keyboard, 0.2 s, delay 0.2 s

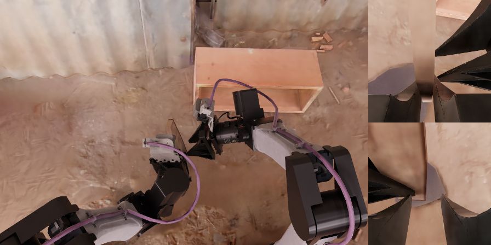R 28 790 307, -92 40 2, 13 24 96, 40. L 1 793 282, 20 34 92, 95 -31 -9, 13. Camera 864, 1 90 43, 100 -1 0

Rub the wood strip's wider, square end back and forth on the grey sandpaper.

R> a3 f11 s9 i2 q4 j1 x1 L> d1 f1 s10 i3 q2 j3 x13
